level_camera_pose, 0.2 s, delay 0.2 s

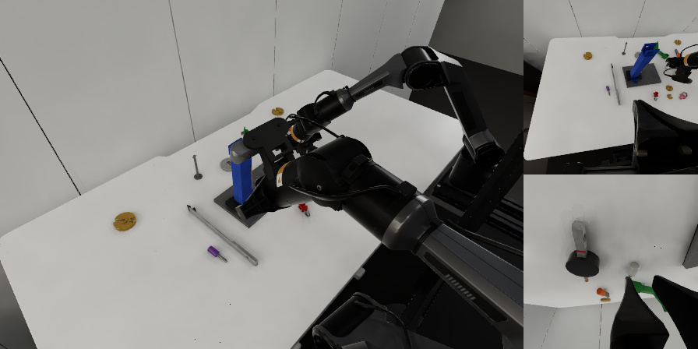R 94 640 772, -18 87 46, -93 0 -36, 33. L -3 394 362, -40 76 51, 77 -3 64, 0. Camera 686, 0 69 72, 100 0 0
R524660443482587546407500464033 L499599340460576551577497564000

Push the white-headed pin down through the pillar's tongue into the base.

R523664446483587547406500466032 L499599341
